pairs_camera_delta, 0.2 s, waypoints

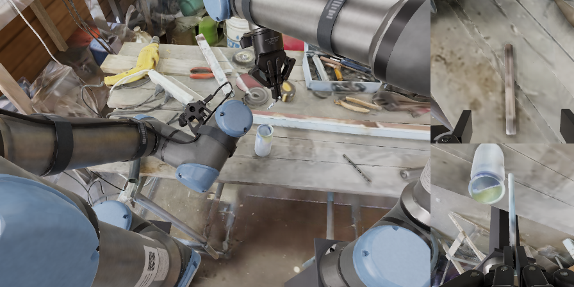R 167 -134 704, 25 89 38, 93 -33 15, 5. L -54 11 800, -31 20 93, 68 -63 37, 74. Camera 754, -6 -55 -83

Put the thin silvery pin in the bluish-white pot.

R: position x=-2 y=+2 z=-3 rotation rx=-4.0 ry=+1.0 rz=-0.4 grip=-5 | L: position x=+0 y=+0 z=+0 grip=+1
